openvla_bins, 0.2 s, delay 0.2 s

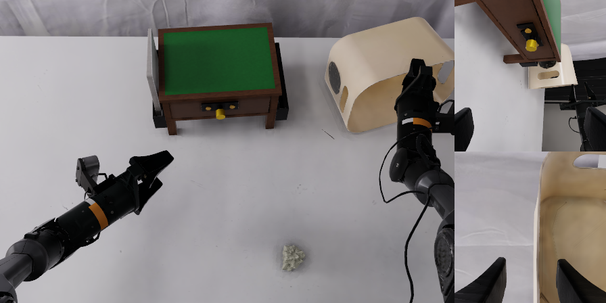R 357 -146 952, 21 -80 56, 5 58 81, 40. L -123 36 893, 68 -48 56, 31 -51 -80, 89. Camera 972, 0 -45 -89

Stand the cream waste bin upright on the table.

129 124 131 128 128 128 105 128 128 128 128 128 128 232
